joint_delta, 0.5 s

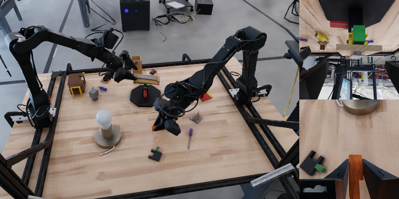R joints 18 108 59 2 5 19, -127 -13 58, -11 68 -73, 99 1 -14, 18. L joints 29 94 58 -7 30 -156, 133 43 149, -12 -79 -59, 99 -15 -1, 79. Camera -659 95 726, 72 -11 -69, -15 -99 0

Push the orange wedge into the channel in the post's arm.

R522443471454585733482 L500500500500500500501
